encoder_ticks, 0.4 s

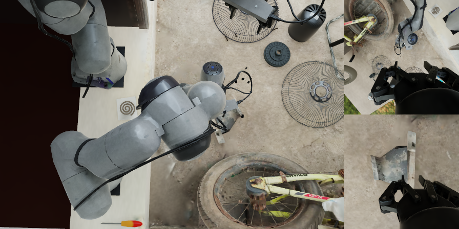R joints 26 50 8 -117 -52 152 -31, 420 64 27, 9 -27 -96, -93 -37 2, 55. L joints 11 -13 0 -124 -16 107 -40, 471 244 513, -1 -27 -96, -82 55 -15, 88. Camera 245 -194 1438, 1 17 -99, 100 1 1
2345,2615,2141,720,1452,3774,1691,55,2174,1902,2051,637,1869,3262,1598,88

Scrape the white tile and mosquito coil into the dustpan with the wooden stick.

2354,2623,2130,724,1447,3794,1705,55,2174,1902,2051,637,1869,3262,1598,88
